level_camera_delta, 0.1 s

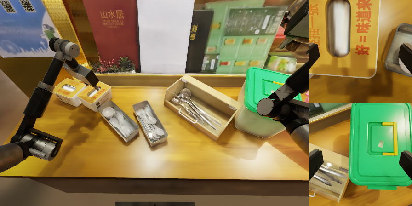R 472 259 456, 21 85 48, 91 0 -41, 70. L -346 556 589, 4 96 27, 87 10 -48, 70. Base. Head 0 50. Camera 734, 0 76 64, 100 0 0

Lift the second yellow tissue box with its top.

R500500500500500500499 L501501502500500500499 E500499
